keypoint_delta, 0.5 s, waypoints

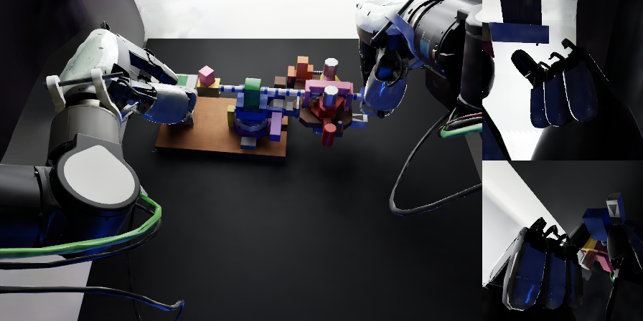R 151 370 349, -48 87 10, -12 5 -99, 20, tips 40 94 67, 43 48 72, 23 74 4, 38 72 -10, 49 71 -26. L -85 350 347, 77 22 60, -61 -3 79, 18, tips 34 -95 73, 34 -49 74, 17 -76 7, 31 -76 -4, 42 -80 -24. Camera 463, -2 83 56, 100 3 0

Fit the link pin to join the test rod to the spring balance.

R520501497496500479501498519t500501500m500500500 L500500500496500505504500495t500500500i500499500m500500500
